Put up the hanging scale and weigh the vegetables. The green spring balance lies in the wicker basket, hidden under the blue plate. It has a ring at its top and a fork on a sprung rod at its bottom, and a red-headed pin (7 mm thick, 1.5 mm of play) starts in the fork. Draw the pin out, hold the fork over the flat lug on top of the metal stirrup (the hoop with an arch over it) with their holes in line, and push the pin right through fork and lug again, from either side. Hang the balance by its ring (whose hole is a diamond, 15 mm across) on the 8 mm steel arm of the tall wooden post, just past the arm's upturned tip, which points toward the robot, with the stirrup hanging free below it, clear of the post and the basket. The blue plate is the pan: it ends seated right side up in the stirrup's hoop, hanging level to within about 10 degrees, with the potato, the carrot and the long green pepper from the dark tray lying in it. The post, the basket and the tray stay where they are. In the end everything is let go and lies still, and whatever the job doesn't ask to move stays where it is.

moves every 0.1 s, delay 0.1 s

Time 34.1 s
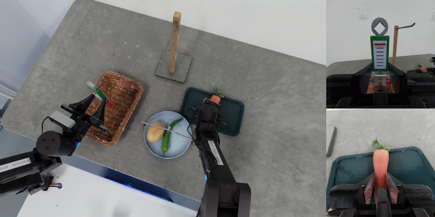C572 R551696313535568565589500453027 L452640307546498589589502454036

R498462496
R498465496
R499484494
R499496495
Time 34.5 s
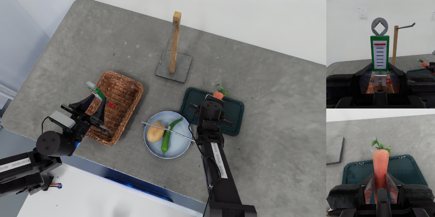C572 R550683312534567566589500454027 L452640307546498589589502454036

R500501497
hold
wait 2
R498497482
R496494466
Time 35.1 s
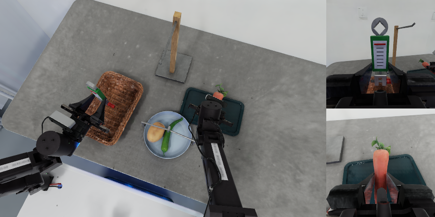C572 R550683307534567566589500454027 L452640307546498589589502454036

R494492448
R492492436
R490491430
R489492430
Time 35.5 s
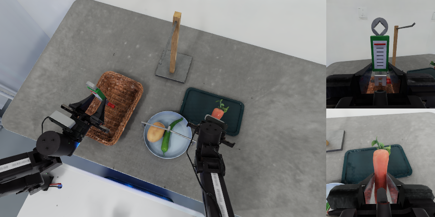C572 R547679286534566566589500454027 L452640307546498589589502454036

R481498431
R475502433
R465509437
R460512441498502500490
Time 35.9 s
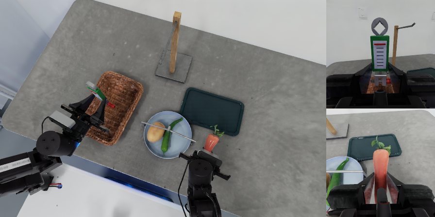C572 R536677261533565568590500456027 L452640307546498589589502454036

R456517446498503500490
R456517450499505500490
R458520477500507500490
R459520505502508500490
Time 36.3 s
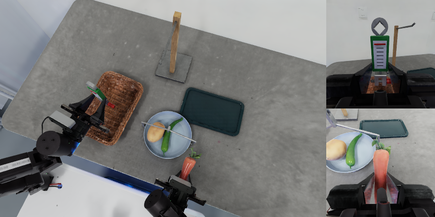C572 R514686245534568565590495457027 L452640307546498589589502454036

R474511531504506502490
R491504543504503503490
R503500548
R505500548
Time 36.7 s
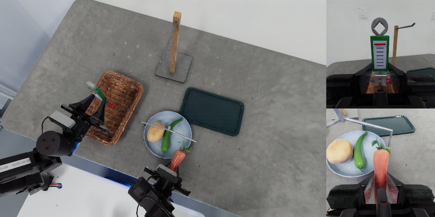C572 R511688258536567565587500451027 L452640307546498589589502454036

R507500547
R507500545
R505504534
R504507525
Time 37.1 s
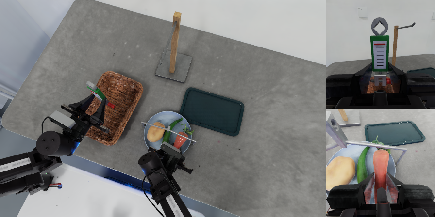C572 R514689275536567565588500452027 L452640307546498589589502454036

R504510518
R504510515
R502506509501499500514
R500502505501499500513
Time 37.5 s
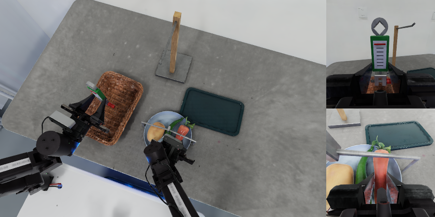C572 R515693280535567565588499453029 L452640307546498589589502454036

R500500502500499500509
hold
R501502499
hold
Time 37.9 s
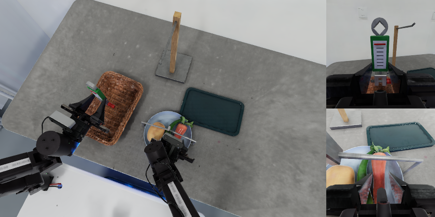C572 R515693280535566566589500454038 L452640307546498589589502454036

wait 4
R496487490
R491473481500499500500
R494463478505485501489 L514501495500498500490
R500461479509472503489 L527502490500497500490
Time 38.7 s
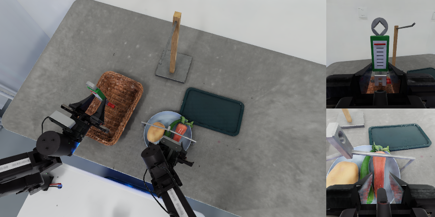C572 R513684275529566570592502460034 L454640306545498589589502455036

R502468485510463503494 L543501483500495500490
R501473490510459502500 L551502479500493500490
R500476491511456502500 L556501478500492499490
R497475491512455503500 L555503478500491499490
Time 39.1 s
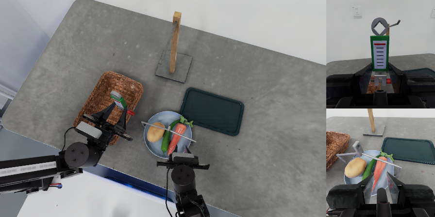C572 R517674269490557581599510505028 L475642298541499591591503459036

R495476494513454503500 L554504479500491500490
R495478495513453503500 L553506479500492500490
R495476500515454504500 L546508482500494501490
R496477501516454504500 L541510483500497501490
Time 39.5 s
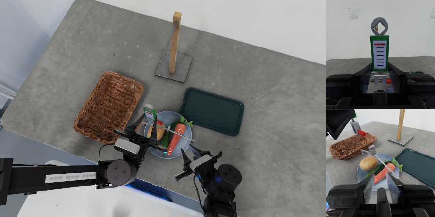C572 R519667269445546570582512556028 L497643290533498594594502467036

R497479501515457504500 L530510488
R497481499514460505500 L524510491
R496486497511469505500 L512508496
R495488494509478504500 L504506498
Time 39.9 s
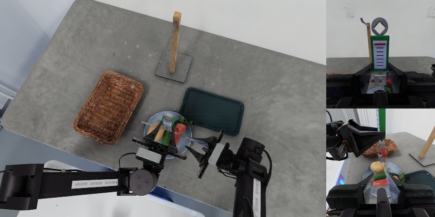C572 R521662271415535540545505589028 L507645286532498595595501468036

R496490495506489503500 L501505500
R497492497503496503500 L501505500
R498494499501499503500 L501505500
R498495500 L501505500
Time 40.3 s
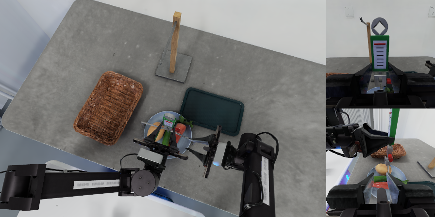C572 R520661270411533532534500594028 L506645286531498595595502469036

R498495500 L501504500
R498495500 L500503500
R499496500
R499498500
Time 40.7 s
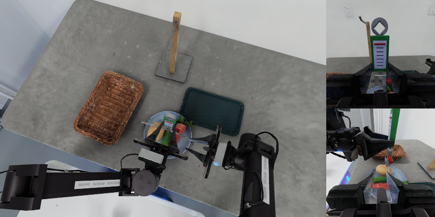C572 R520660270411531533535501594028 L506646286531498595595503469036

hold
hold
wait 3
R496500510
R491501521500501500500
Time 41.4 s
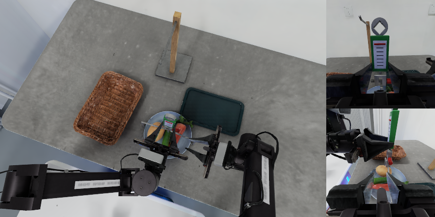C572 R519660272411530533535502594028 L506646286531499595595503469036

R487501526
R487500525
R486499517
R486499511
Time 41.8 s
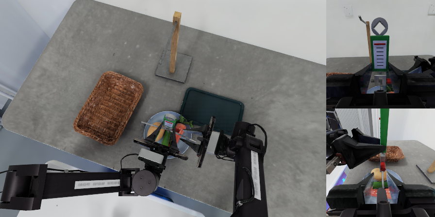C572 R514660279411531533535501594028 L506646286531499595595503469036

R491500506500501500495
R497500503500501500495
R499501501500501500494
R499501500501500499494
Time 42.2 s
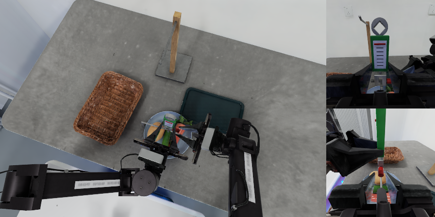C572 R512660280411530534537502593021 L506646286531498595595503469036

R500500500501500499494
R499500500501500499494
R499501500501500499494
R500501501500500499494
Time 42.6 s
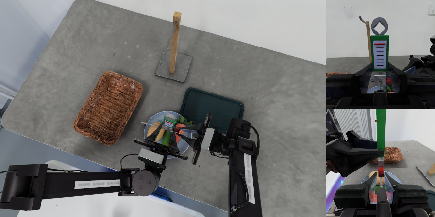C572 R512660280411530534537501593013 L506646286531498595595503469036

R501501500500500500495
R500501500499500500495
R501501500500500500495
R506501498500500500507
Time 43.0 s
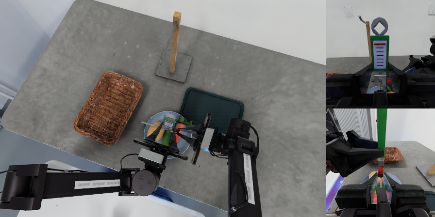C572 R512660280411530534537501593012 L506646286531498595595503469036

R512501496
R515500494
R516500494
R515500494
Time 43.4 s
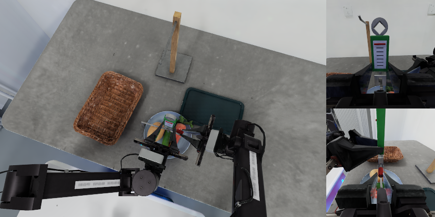C572 R516660279411530534536502593013 L507646286532499595595503468036

R514500494
R509499496
R503499498
hold
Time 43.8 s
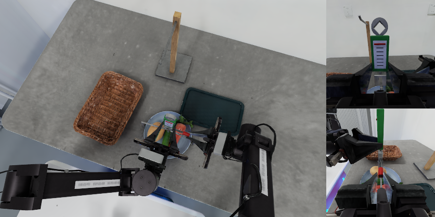C572 R520660277411530534536502593013 L506646286531499595595503469036

hold
hold
R501499499 L502499499
L503499498
R501505499 L503506498
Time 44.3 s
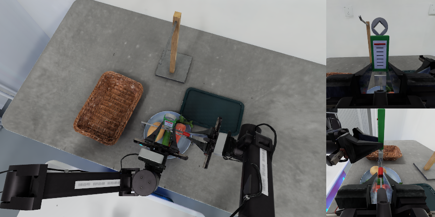C572 R521660277411530534536501593013 L507646286531498595595503469036

R501512500 L502512499
R501516500 L501515499
R500516499 L501516499
R500510499 L501510499
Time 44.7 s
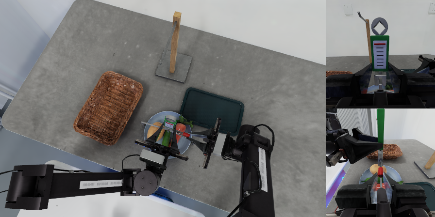C572 R521665277411530534536501593013 L507651286531498595595503469036

R501504500 L501504500
L500501500
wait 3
R498500500499498500500 L501502500
R496499501499496500500 L501503500
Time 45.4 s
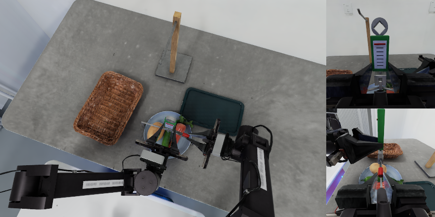C572 R521666277411530534536501593013 L507651286531498595595503469036

R493499502500497500500 L501503500
R490499502 L500502500
R487499504
R484498506
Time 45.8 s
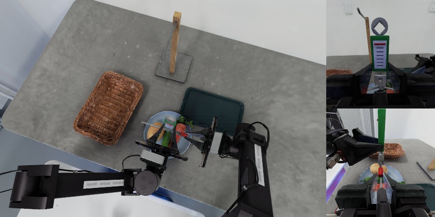C572 R518666278410531531533501594013 L507652286531499595595503469036

R483498506
R484498506
R490498504
R496498502
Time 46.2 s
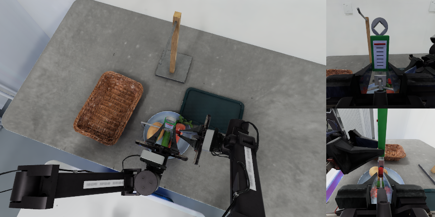C572 R512666280410531531533501594013 L507652286531498595595503469036

R499498500
R499498500
R499498500
R499498500
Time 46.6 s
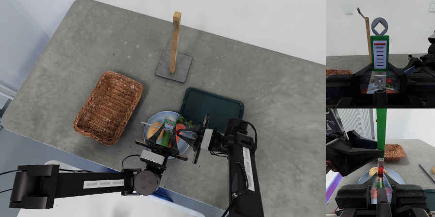C572 R512666280410531531533502594013 L507652286531498595595503469036

hold
hold
hold
R499499500500500500519
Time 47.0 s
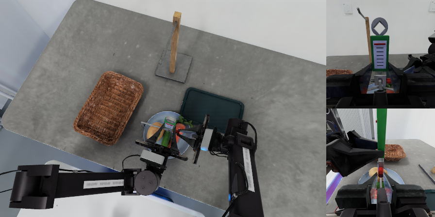C572 R512666280410531531533501594013 L507652286531498595595503469036

R500499500500500500519
R500500500500500500512
hold
hold
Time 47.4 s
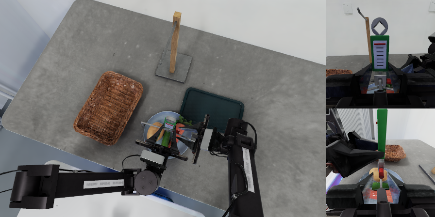C572 R512665280410531531533501594031 L507652286531498595595503469036

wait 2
R514497495
R528494490
R538479495500505501500
R539466503501508502500
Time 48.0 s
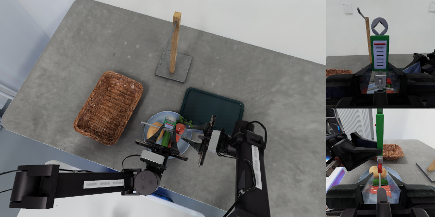C572 R521662279411530534536502593031 L507652286531498595595503469036

R525455521502514503500 L500492502499500501490
R510450535502518505500 L499484504
R504447543503520506500 L497474507498499500490
R505449545501521507500 L494467509497498499490
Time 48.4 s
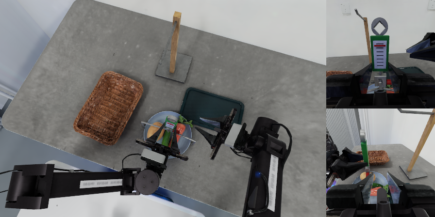C572 R527644289419525553554497584031 L508649286533501594594506467036

R507463536499517506500 L491464514496497499490
R506473527499513504500 L490464518495496498490
R505488514498508502500 L486471525494496499490
R503495507499504500500 L483477529492496500490
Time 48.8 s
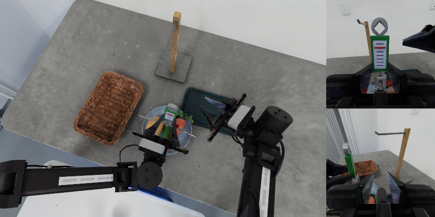C572 R528634299427520565567502574031 L506640293532508594594507467036

R503497504 L482479532491495500490
R502497503 L481479532491495500490
R502498503 L481480530492495500490
R502498503 L482480529493495500490
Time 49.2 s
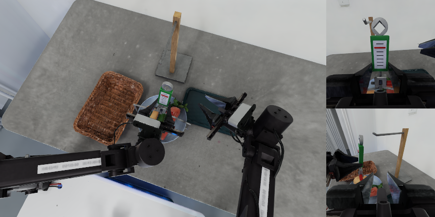C572 R529633300428521566568503574031 L500636306529524593595507469036

R502497502 L485481523495495499490
R501498502 L486482518497495498490
L489484511500496498490
L491485507502495498490
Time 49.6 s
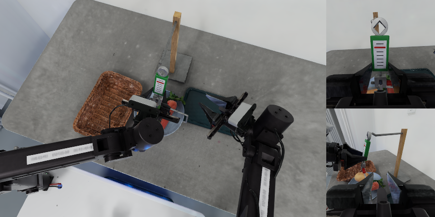C572 R529633300428521566568502573031 L498636311528531591595506469036

L492485504503495497490
L493484504503495497490
L493484504504495497490
L493484504504495497490
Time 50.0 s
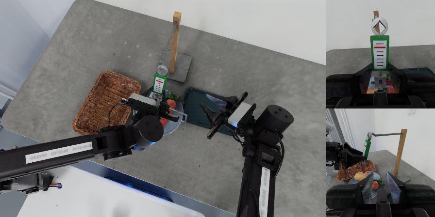C572 R529633300428521566568502573031 L498635311527531591595506470036

L494486503503496497490
L496489502502497498490
L498494501
hold
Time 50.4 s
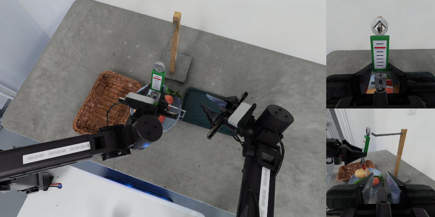C572 R529633300428521566568501573031 L496632312524528593596505473036

hold
hold
hold
hold
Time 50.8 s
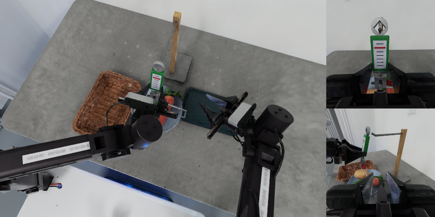C572 R529633300428521566568502573031 L496631312524528593596505473036

hold
hold
hold
hold
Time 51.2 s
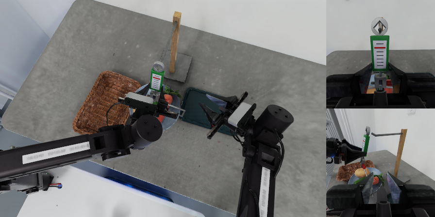C572 R529633300428521566568502573031 L496632312524528593596505473036

hold
hold
hold
hold
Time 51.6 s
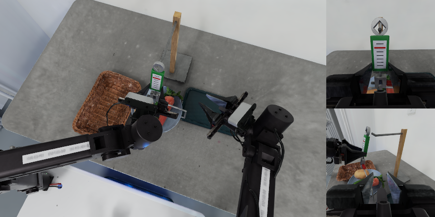C572 R529633300428521566568502573031 L496632312525528593596505473036

hold
hold
hold
hold
